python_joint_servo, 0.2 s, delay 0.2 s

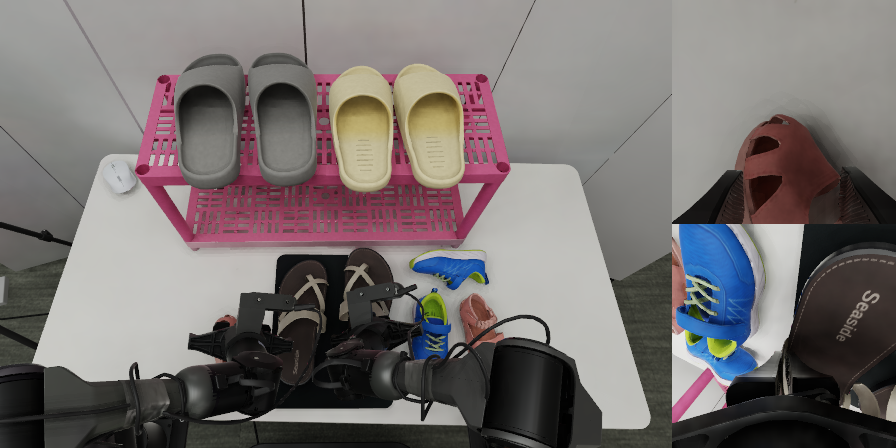R joints 71 109 -50 -44 56 94, 206 -104 73, 50 -34 -80, -4 91 -41, 4. L joints -72 91 -38 41 60 -95, 182 161 120, 50 32 -81, 3 -94 -35, 41. Camera 2 -3 866, 46 -1 -89, 0 -100 1
right.servo_j([1.239, 1.895, -0.864, -0.772, 0.981, 1.646])
right.gripper.move(0.004)
left.servo_j([-1.264, 1.580, -0.667, 0.716, 1.041, -1.654])
left.gripper.move(0.041)

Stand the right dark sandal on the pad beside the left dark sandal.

right.servo_j([1.251, 1.905, -0.866, -0.789, 0.988, 1.637])
right.gripper.move(0.000)
left.servo_j([-1.271, 1.554, -0.677, 0.737, 1.029, -1.650])
left.gripper.move(0.040)
